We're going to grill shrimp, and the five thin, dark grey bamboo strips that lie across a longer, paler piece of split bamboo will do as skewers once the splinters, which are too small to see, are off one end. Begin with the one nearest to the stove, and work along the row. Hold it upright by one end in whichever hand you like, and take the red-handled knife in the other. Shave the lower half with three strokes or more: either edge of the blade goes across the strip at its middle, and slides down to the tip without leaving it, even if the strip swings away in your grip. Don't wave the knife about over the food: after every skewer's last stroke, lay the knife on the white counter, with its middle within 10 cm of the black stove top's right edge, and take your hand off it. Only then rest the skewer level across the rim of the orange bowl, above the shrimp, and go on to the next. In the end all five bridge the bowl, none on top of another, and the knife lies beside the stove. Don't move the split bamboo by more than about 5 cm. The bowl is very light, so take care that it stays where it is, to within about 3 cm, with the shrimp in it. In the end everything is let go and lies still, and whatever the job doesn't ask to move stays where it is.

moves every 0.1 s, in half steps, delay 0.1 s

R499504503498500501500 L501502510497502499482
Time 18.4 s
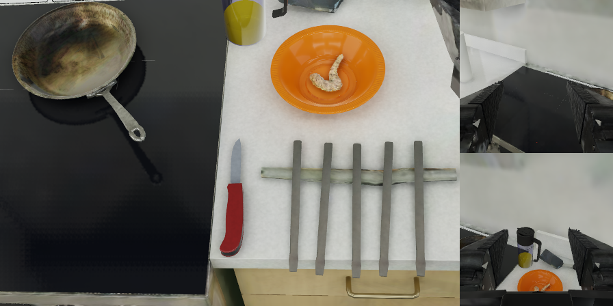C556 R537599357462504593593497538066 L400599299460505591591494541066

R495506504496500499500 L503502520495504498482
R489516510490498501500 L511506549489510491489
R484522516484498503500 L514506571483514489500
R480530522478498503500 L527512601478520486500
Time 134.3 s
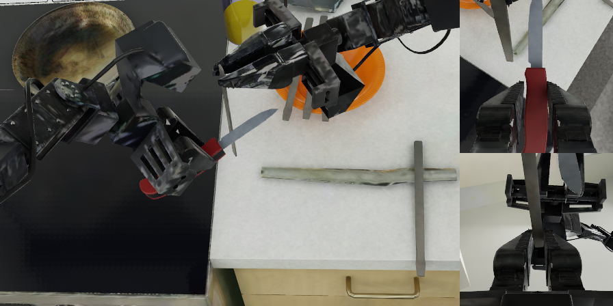C556 R480645376411489456544502410012 L475669362555581522547492412023

L499480503
L499478503
L499478504
L499482504
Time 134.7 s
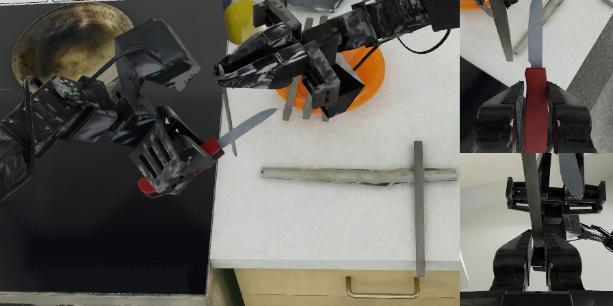C556 R480645376411489456544502410012 L475668362555581522547493412023

L500492500
L500494500
hold
hold
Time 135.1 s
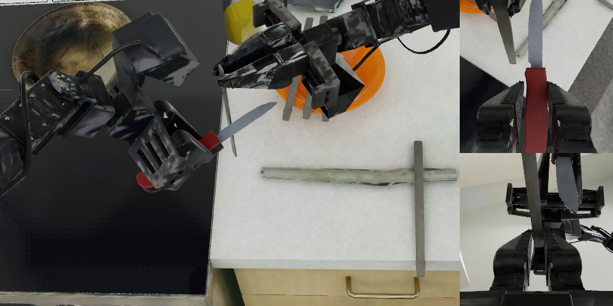C556 R480645376411489456544502410012 L475666363555580523547494412023

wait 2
L493502511
L488500521
L481502532
L476514534
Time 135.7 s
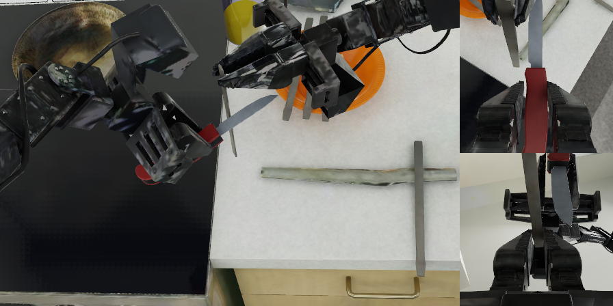C556 R480645376411489456544502410012 L475663365555580524545495411023

L476530523
L477538514
L479562512
L477578514
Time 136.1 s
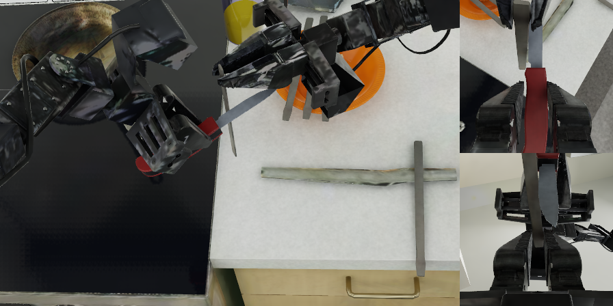C556 R480645376411489456544502410012 L474666367555580523545494411023

L478592516
L476594517
L478596516
L478596516
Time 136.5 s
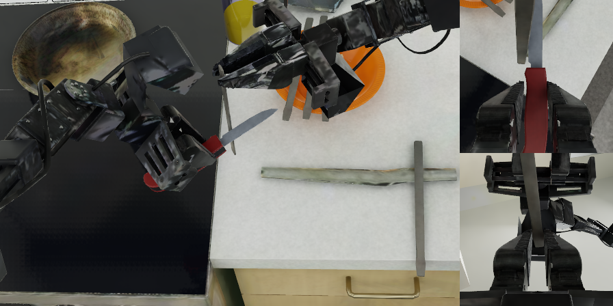C556 R480645376411490456544502410012 L474678369555580523545494411023

L477592514
L477590512
L477584512
L479580512
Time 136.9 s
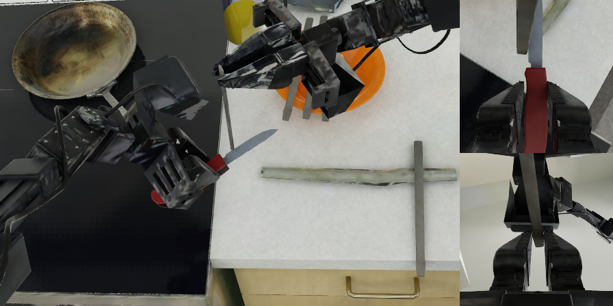C556 R480645376411489456544502410012 L473691371555580523545494411023

L484564501
L487548492
R516500509505498496490 L490532491
R529498515508496493490 L490528489
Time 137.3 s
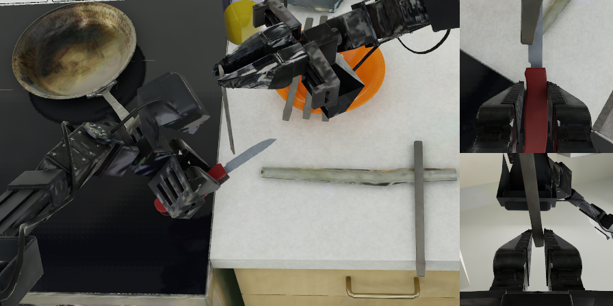C556 R480645376411490455545502411012 L472698372555580524546496411023

R554500532522488484490 L490526491494492500490
R571500547536484475490 L492526490492486503490
R572510549548480467490 L500524494489468504490
R559520543553476463490 L508516499489456506490
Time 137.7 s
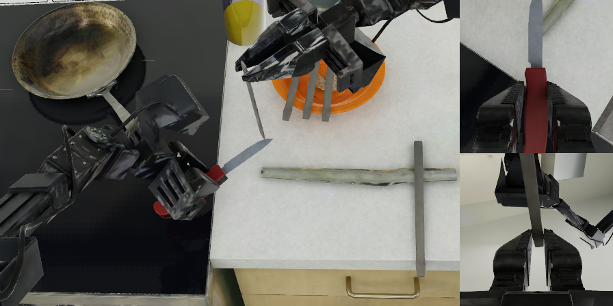C556 R490647380416510446555508417012 L471701372552581527555493417023

R547532537556474459490 L517506507490450508490
R539540533556472459490 L521496512493448509490
R537546534558474461490 L519496512493448509490
R535550532558472461490 L515500514493448511490
